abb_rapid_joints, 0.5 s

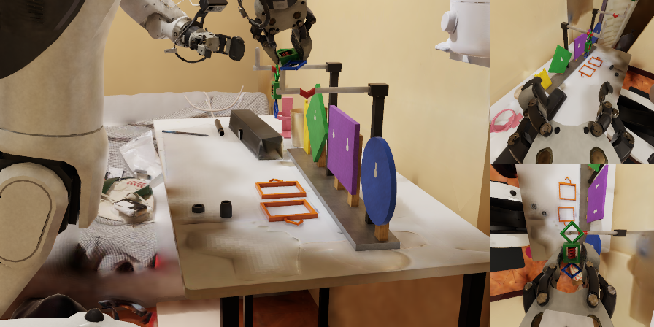R joints 66 -36 -62 -120 -15 -34 20, 381 -151 330, 20 53 -82, 97 3 25, 32. L joints 6 12 29 -95 49 -40 49, 323 399 273, 61 -76 -23, -78 -63 2, 99. Camera 215 -1115 445, 10 95 -29, 99 -10 0
T_ROB_R: MoveAbsJ [65.6,-36.2,-61.7,-119.7,-15.0,-33.9,20.1], vmax, fine, tool0;
T_ROB_R: g_MoveTo 32.0;
T_ROB_L: MoveAbsJ [5.6,12.4,29.0,-95.0,49.3,-40.1,49.3], vmax, fine, tool0;
T_ROB_L: g_MoveTo 98.8;

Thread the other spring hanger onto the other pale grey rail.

T_ROB_R: MoveAbsJ [60.9,-35.7,-62.4,-120.2,-20.4,-30.3,17.2], vmax, fine, tool0;
T_ROB_R: g_MoveTo 0.0;
T_ROB_L: g_MoveTo 100.2;
